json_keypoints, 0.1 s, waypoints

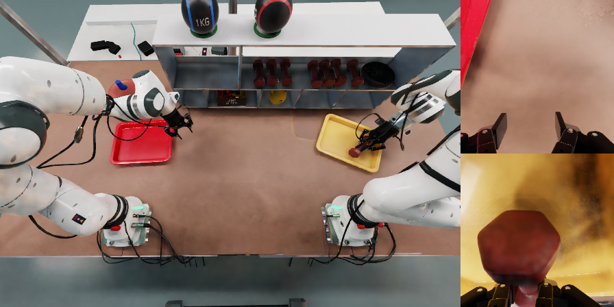R 313 -674 37, -38 56 -74, -77 -63 -8, 27. L 375 259 101, -21 -27 -94, 54 -83 12, 63. Camera -46 20 935, 35 1 -94, 0 -100 -1
{"right": {"points": [358.8, -741.6, 124.9, 331.3, -659.5, 38.5, 295.1, -689.4, 34.5]}, "left": {"points": [400.5, 291.9, 213.2, 397.3, 225.1, 105.4, 352.5, 293.7, 95.7]}}

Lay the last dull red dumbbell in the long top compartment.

{"right": {"points": [354.0, -739.3, 165.7, 314.9, -665.9, 78.7, 299.6, -678.7, 77.0]}, "left": {"points": [400.5, 292.2, 212.8, 397.0, 225.7, 105.0, 352.7, 293.5, 95.4]}}
